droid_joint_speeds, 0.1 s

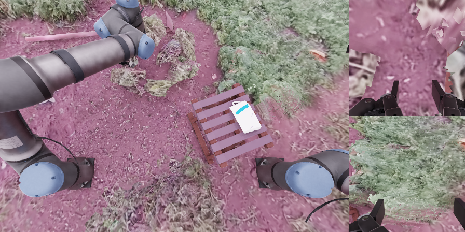R joints -73 -55 -112 -77 82 15, 375 -539 411, 46 0 -89, -2 -100 -1, 88. L joints 53 -57 84 -117 -90 136, 627 169 73, 0 0 -100, -11 99 0, 46. Camera 86 -6 760, 26 1 -97, 0 -100 -1

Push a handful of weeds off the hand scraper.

[0.00, 0.00, 0.00, 0.00, 0.00, 0.00, 0.00, 0.03, 0.05, 0.08, -0.13, 0.00, 0.03, 0.48]
